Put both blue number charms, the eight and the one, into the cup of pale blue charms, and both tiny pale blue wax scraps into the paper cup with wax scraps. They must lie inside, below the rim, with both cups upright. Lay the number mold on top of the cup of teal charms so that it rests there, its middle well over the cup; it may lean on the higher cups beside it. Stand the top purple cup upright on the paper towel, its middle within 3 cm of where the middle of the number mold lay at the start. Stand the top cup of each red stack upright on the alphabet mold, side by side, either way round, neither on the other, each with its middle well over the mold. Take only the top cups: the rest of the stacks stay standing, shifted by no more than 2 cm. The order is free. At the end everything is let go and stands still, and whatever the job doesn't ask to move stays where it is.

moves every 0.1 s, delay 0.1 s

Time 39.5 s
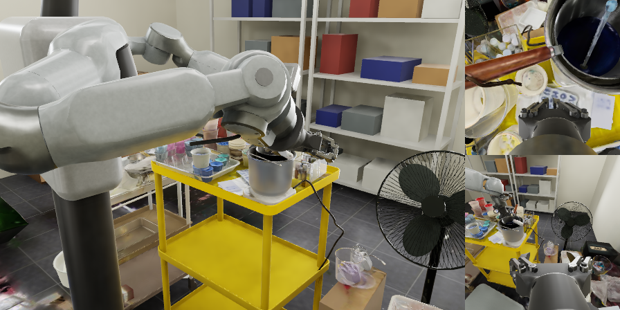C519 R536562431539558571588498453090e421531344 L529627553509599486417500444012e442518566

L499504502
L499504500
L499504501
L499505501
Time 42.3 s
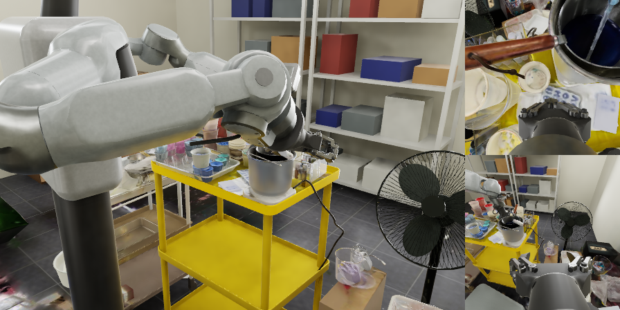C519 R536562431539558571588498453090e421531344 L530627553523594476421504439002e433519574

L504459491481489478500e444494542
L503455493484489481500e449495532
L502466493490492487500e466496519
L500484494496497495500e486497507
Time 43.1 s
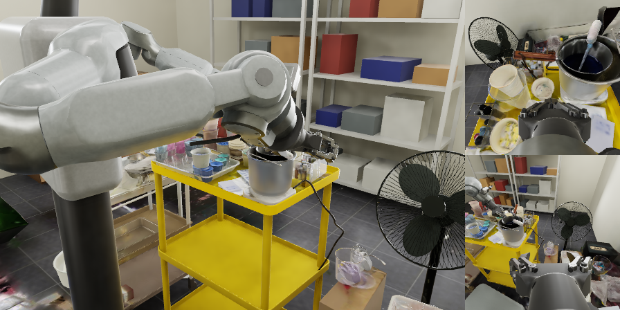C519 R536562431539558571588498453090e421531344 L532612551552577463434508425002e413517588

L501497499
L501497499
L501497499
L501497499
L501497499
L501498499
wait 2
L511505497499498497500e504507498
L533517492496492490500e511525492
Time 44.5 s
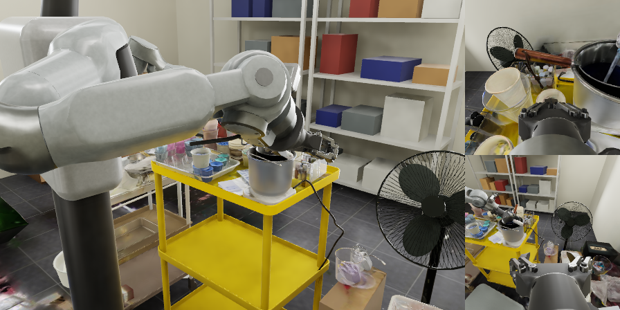C519 R536562431539558571588498453090e421531344 L547620548569565467449511415002e418529584

L501499502
hold
hold
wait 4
L500500500500500500510
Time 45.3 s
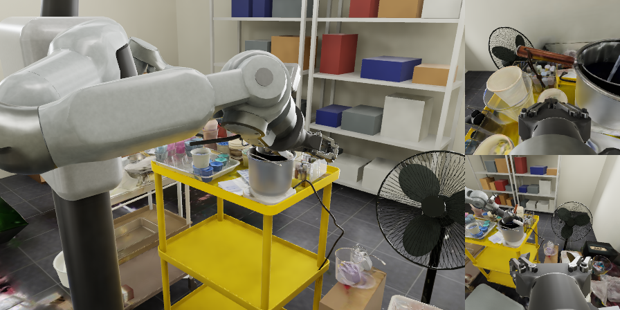C519 R536562431539558571588498453090e421531344 L547620548569565468449512415004e418529584

L500500500500500500510
L490493501503505503507
L480486503507510506500e503464504
L479479505508511507500e503456504
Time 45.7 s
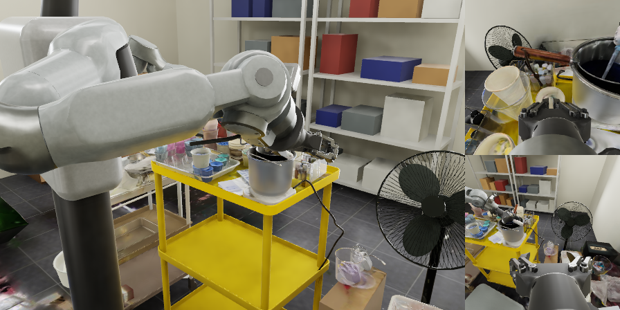C519 R536562431539558571588498453090e421531344 L543617549564569466443513419011e418524585

L478480503508511508500
L477482502508512508500
L477481502508512508500
L477482504509511508540
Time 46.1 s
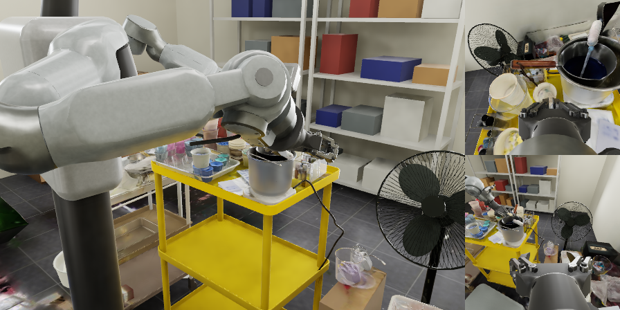C519 R536562431539558571588498453090e421531344 L533610550549580465429514431011e419510586

L477481502508511507540
L486489501505507504538
L496497501502502501519
L498502499500500501509
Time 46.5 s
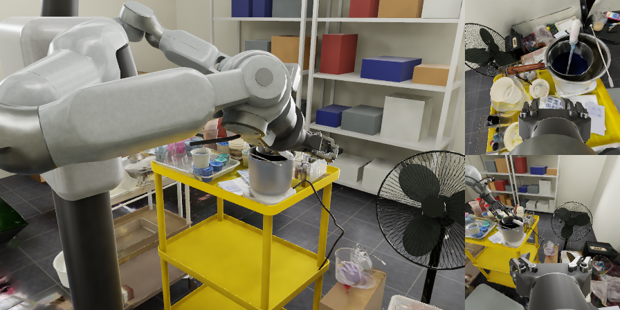C519 R536562431539558571588498453090e421531344 L528604551541585467422515440060e419502585

L499501499
hold
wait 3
L482518487505504507500e509498494
L443552468516513521500e527493482
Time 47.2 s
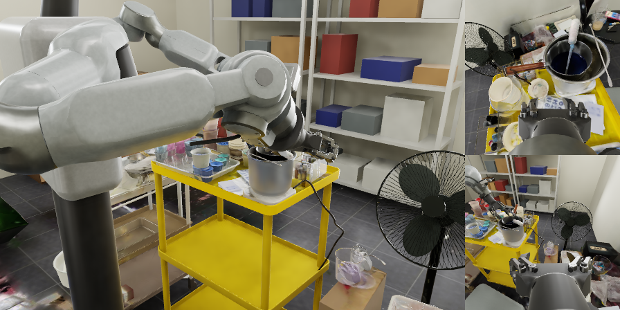C519 R536562431539558571588498453090e421531344 L526607551538587469421513441062e422501583

L411567460524520530500e540490471
L422549474521517524500e532492475
L463519493510508510500e512495489
L493502501
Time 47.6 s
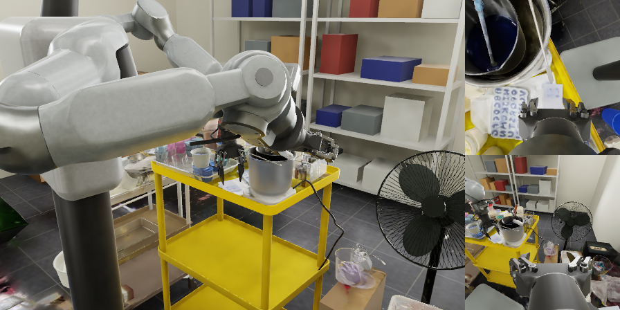C519 R536562431539558571588498453090e421531344 L498627540503599489408499460062e431499575

L501498503
hold
hold
L500501501
L499503501
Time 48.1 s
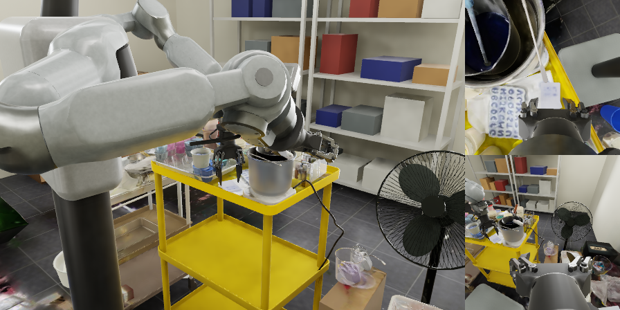C519 R536562431539558571588498453090e421531344 L498627540504599490408499460062e432499575

L498504501
L498505500
L499506499
L500506499
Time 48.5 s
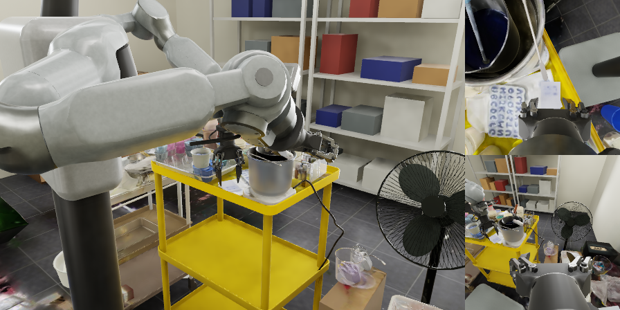C519 R536562431539558571588498453090e421531344 L498628541504599490408500460062e432500575

L500505499
L500503499500500500482
L500502499500500500482e503496497
L500501500500500500488e503495497
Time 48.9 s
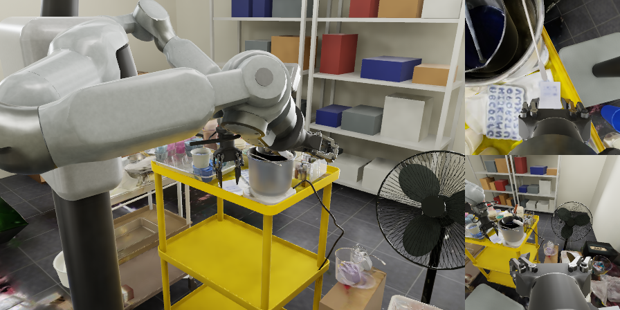C519 R536562431539558571588498453090e421531344 L498629541504599490408500460049e432500575

hold
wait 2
L500500499500500500506
L504498502499502499500e499499500
L514491510498506498500e499496500
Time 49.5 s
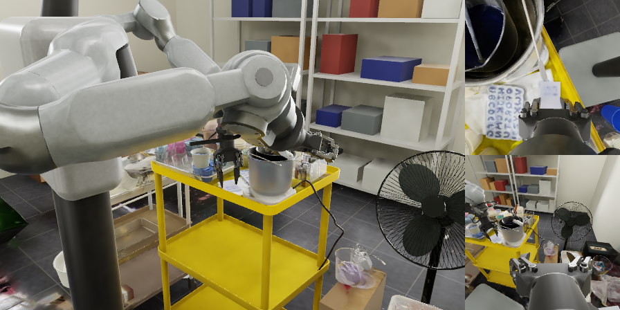C519 R536562431539558571588498453090e421531344 L498629541504599489408499462049e432499574

L524481523498510496500e498493500
L530471537500514496500e497490500
L526466548502517498500e497489500
L520463556504517499500e497488499
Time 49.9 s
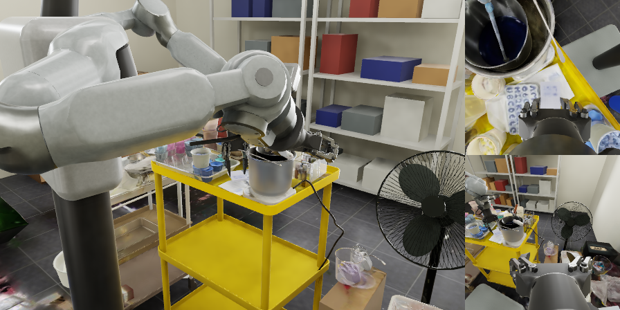C519 R536562431539558571588498453090e421531344 L507620552504599486401502483050e432496574

L512464558506516501500e497489499
L505470552507513503500e498492499
L502480534505507502500e499495499
L502491514e499498500
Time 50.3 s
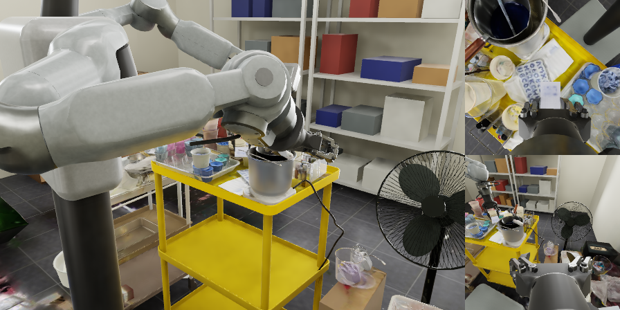C519 R536562431539558571588498453090e421531344 L510608572499600494400499502050e431492574

L501498503
hold
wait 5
L501502502500501500500e501502500
L506505508499504500500e505508498
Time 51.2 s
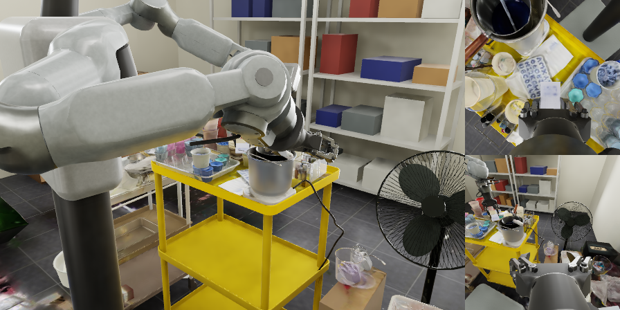C519 R536562431539558571588498453090e421531344 L511607573499600494400499504050e432494573

L511508515498507500500e509515496
L513511522497509500500e512520495
L513512527498510500500e513523493
L511512529499510500500e512524493
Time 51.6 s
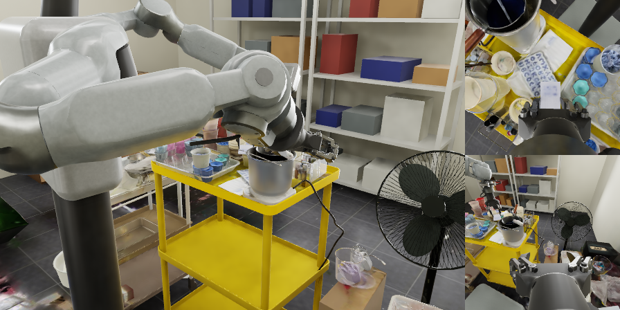C519 R536562431539558571588498453090e421531344 L515611580498599490402499518050e435500572

L508510526499510500500e511523493
L505507523500507500500e508518494
L503504515500504500500e505511496
L502502507e502504498
